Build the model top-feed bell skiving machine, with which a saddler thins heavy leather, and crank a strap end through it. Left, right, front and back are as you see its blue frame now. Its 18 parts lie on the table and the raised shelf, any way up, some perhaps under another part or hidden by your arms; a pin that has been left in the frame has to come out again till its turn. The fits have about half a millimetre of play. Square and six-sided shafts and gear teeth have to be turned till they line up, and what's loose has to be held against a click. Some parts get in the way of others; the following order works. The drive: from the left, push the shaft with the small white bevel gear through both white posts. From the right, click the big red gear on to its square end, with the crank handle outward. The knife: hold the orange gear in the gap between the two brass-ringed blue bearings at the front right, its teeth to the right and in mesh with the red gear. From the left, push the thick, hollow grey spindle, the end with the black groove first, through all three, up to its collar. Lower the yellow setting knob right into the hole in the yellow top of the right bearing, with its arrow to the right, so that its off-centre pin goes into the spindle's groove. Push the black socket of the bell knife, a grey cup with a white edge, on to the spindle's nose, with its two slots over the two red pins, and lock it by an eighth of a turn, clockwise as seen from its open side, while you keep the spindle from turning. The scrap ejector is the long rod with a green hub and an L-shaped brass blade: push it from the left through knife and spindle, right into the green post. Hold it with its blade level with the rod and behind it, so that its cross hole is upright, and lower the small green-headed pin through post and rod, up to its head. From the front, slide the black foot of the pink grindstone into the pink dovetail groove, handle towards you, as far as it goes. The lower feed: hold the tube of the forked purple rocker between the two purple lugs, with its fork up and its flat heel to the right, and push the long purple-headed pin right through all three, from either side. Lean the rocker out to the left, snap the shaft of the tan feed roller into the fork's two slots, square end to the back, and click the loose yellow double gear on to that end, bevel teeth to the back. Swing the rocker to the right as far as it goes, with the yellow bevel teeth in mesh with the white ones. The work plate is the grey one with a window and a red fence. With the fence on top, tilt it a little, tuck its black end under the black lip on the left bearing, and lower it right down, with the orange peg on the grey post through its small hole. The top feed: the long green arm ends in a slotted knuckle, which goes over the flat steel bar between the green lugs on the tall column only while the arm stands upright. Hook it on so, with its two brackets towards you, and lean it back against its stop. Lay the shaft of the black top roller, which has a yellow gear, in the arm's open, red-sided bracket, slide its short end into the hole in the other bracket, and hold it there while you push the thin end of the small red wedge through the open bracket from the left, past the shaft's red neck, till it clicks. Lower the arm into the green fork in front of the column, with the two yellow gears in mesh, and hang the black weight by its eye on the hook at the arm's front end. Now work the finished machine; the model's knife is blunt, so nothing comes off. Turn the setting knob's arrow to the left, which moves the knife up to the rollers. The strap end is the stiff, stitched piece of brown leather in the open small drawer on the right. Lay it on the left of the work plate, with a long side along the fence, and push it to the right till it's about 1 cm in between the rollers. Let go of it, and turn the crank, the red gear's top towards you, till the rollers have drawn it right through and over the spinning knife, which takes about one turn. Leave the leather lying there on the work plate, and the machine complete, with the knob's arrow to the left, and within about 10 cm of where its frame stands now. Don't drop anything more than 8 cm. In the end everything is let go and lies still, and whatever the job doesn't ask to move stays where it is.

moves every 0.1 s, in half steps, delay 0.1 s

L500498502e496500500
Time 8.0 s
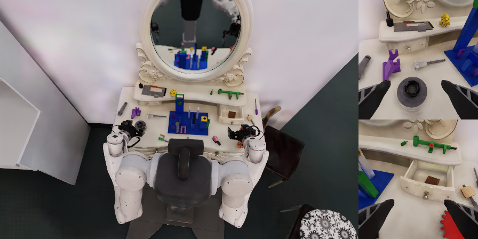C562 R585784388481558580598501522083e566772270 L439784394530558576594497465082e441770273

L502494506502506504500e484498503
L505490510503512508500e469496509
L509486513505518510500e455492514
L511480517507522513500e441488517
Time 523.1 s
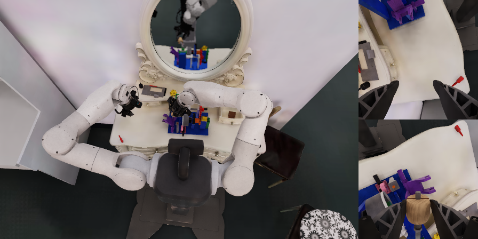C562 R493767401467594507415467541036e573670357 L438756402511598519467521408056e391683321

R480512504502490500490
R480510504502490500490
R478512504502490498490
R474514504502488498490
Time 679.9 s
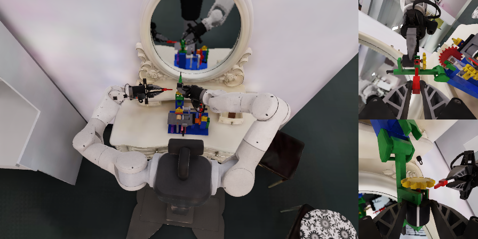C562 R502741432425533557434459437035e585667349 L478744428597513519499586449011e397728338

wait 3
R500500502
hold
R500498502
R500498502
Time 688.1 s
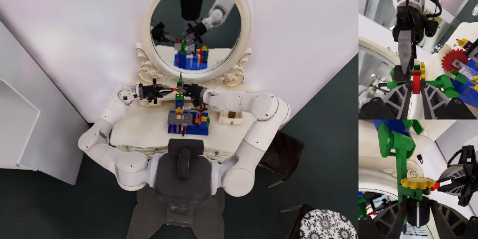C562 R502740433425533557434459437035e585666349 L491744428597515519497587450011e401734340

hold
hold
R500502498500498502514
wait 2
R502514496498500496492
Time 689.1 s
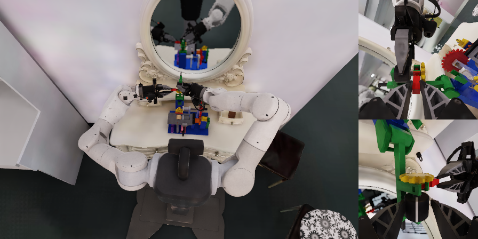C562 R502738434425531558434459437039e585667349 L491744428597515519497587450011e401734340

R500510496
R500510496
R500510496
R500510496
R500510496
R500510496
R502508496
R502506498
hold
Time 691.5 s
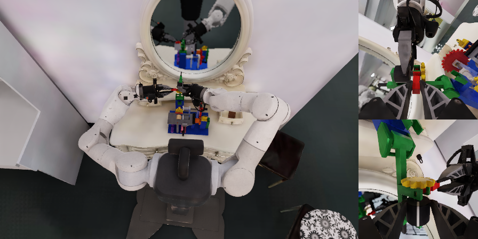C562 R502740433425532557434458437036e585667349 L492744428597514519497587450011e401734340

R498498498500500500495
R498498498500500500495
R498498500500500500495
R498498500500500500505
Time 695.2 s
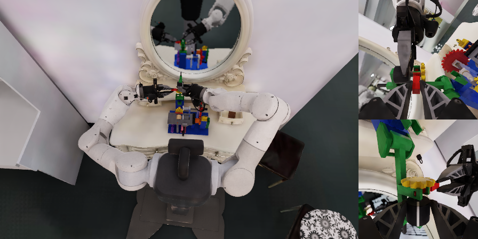C562 R502740433425533557434458437035e585667349 L492744428597515519496587450011e401734340

L508498497
L508498497
L510498495
L509498493
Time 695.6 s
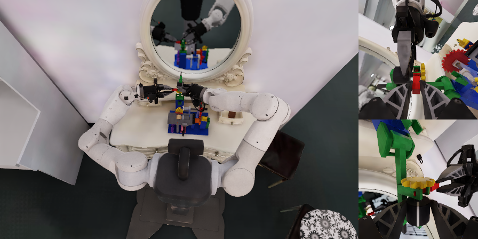C562 R502740433425533557434459437035e585667349 L493744428597515519497587450011e401734340

L509498493
L507498493500500502500
L508498497
L508498497
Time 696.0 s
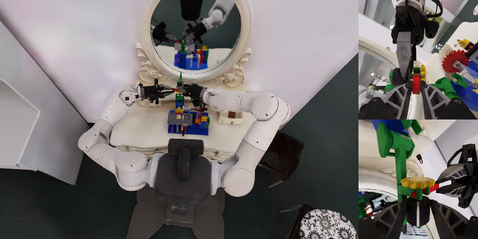C562 R502740433425533557434458437036e585667349 L494744427597516520496587450012e401734340

L508498497
L510498495
L510498495
L508498495
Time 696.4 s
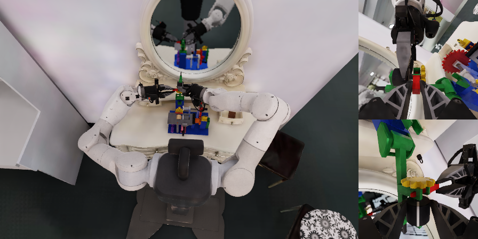C562 R502740433425533557434459437036e585667349 L494744427597516520496587450012e401734340

L508498495
L508500495
L508500495
L508498495
L508498495
L508498495
L510498495
L510498495
L512498495
L512498495
L512498495
L512498495
L512498495
L512498495
L512498495
L512498495
L511498493
L511498493
L510498495
L508498495
L508498495
L506498496
L504498496
L504498496
L502500496
L500500496
hold
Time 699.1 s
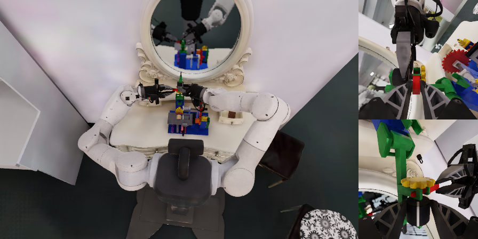C562 R502740433425533557434459437036e585667349 L494744427597516520496587450012e401734340

hold
hold
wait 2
L502500498500500500514
L502500498500500500511
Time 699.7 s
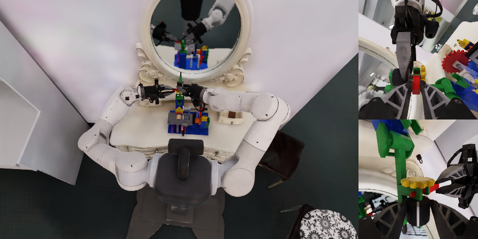C562 R502740433425533557434458437036e585667349 L494743427597516519496587450015e401734340

L500500502500498500506
L496502504
L496502504
L494502504
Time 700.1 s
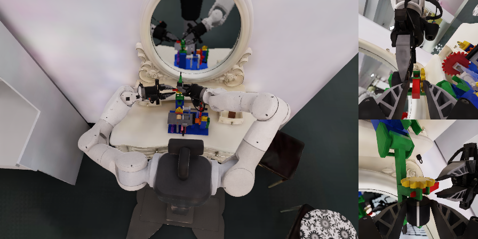C562 R502740433425533557434458437036e585667349 L495743426597515519496587451022e400733339

L480500502
L466498499
L472498500
L476498502
L476498500
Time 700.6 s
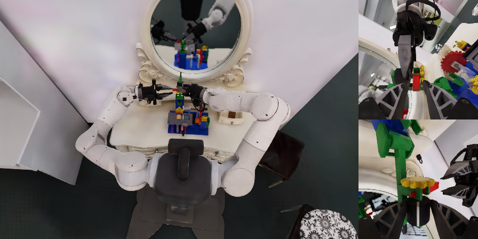C562 R502740433425533557434458437036e585667349 L490743425597515519496587451022e399732338

L472498502
L478500502
L480500502
L484500503
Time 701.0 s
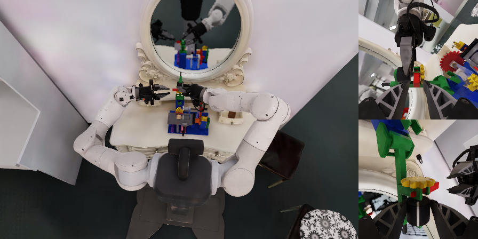C562 R502740433425533557434458437036e585667349 L487742424597515519496587451022e397731336

L484500503
L484500503
L482500503
L486500503
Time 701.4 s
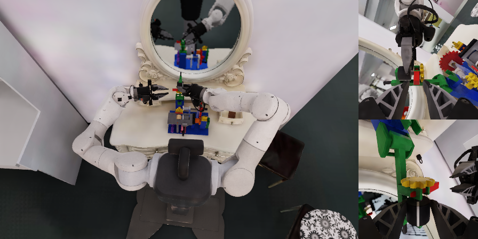C562 R502740433425533557434458437036e585667349 L485742424597515519496587451022e397730336

L490502505
L494502504e502510498
L494502504e504510500
L497504506
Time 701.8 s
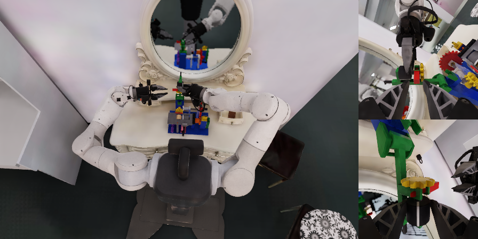C562 R502740433425533557434458437036e585667349 L484741424597515519496587451022e396731335

L497504506
L495502506
L495502506
L495502506
L495502506
L495502506
L494502504
L494502504
L496502504
L496500504
L496500504
L496500504
L496500504
L496500504
hold
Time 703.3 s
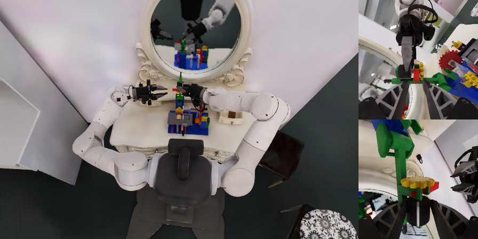C562 R502740433425533557434458437036e585667349 L483742424597515520497587450022e397731335

hold
hold
R500500500500500500514
R500500500500500500513
R500502498500500500508
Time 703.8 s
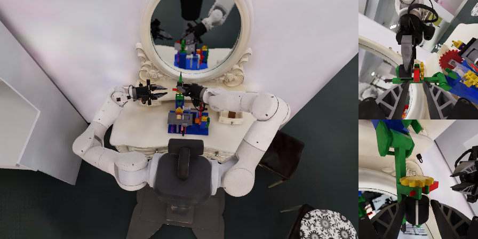C562 R502740433425532557434459437043e585667349 L483742424597515520496587450022e397731335

R500504498
R500504498
R502504498
R507502493
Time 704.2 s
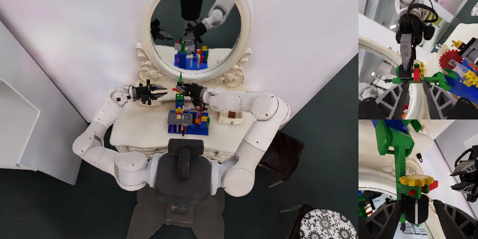C562 R502739434425532558434459437047e585667349 L483742424597516520496587450022e397731335

R513500489
R515498489
R513498489
R511500491
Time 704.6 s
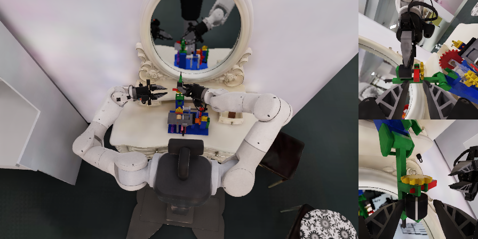C562 R504738432425532557434459437047e587666347 L483742424597516520496587450022e397731335

R511500491
R511500491
R509500491
R509500493
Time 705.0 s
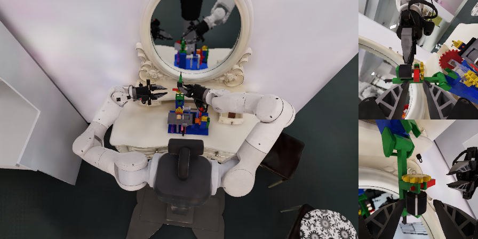C562 R506738431425532557434459437047e588665346 L483742424597516520496587450022e397731335

R509500493
R509500493
R509500491
R509500491
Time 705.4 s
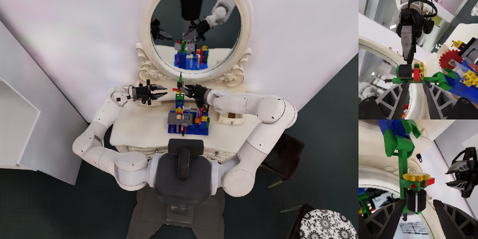C562 R507737430425532558434459437047e589664345 L483742424597516520496587450022e397731335

R509502491
R509502493
R509502493
R509502491
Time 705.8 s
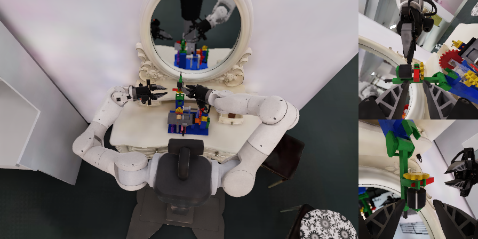C562 R509736429425532558434459437047e590664343 L483742424597516520496587450022e397731335

R507502491
R506502496
R504504498
R502504498
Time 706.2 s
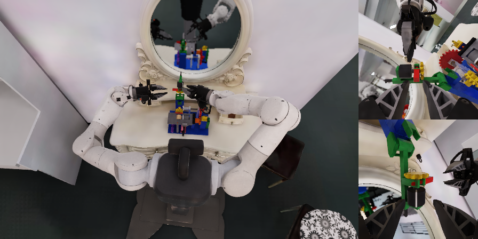C562 R510736428425532557434459437047e591663342 L483742424597516520496587450022e397731335

R502504498
R502504498
R502504498
R502504498
R502504498
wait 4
R500488502500504496483 L500498500498496498522
R500476502498508494483 L498496502496490494522
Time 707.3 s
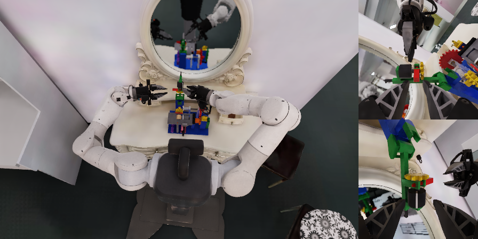C562 R510736428426533558433459438040e591662341 L483741425596515522497587450031e396731334

R496466502498510494490 L500496500496490494513
R492466501499510492500 L500498498496490494500
R492468501499508492500 L500494500495490492500
R494472499500506494500 L500498498496492494500
